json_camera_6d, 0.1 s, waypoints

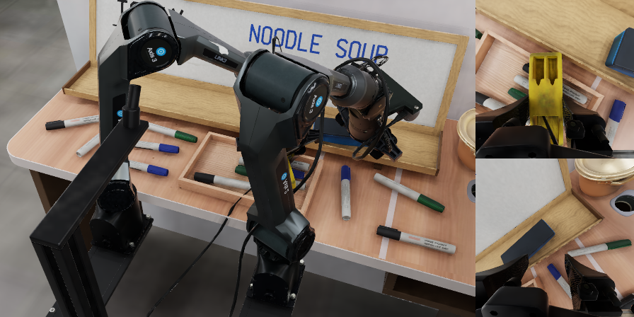R 252 -39 1028, 24 29 93, 61 70 -38, 66. L 74 2 1056, -6 53 85, 98 -11 14, 48. Camera 765, 0 -73 -68
{"right": {"position": [0.252, -0.039, 1.028], "rotation": [0.756, -0.655, 0.007, 0.608, 0.697, -0.380], "gripper": 0.066}, "left": {"position": [0.074, 0.002, 1.056], "rotation": [-0.168, -0.841, 0.515, 0.984, -0.112, 0.138], "gripper": 0.048}}

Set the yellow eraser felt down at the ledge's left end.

{"right": {"position": [0.242, -0.054, 1.035], "rotation": [0.790, -0.610, -0.064, 0.521, 0.723, -0.453], "gripper": 0.065}, "left": {"position": [0.068, -0.026, 1.037], "rotation": [-0.168, -0.841, 0.514, 0.984, -0.110, 0.141], "gripper": 0.006}}
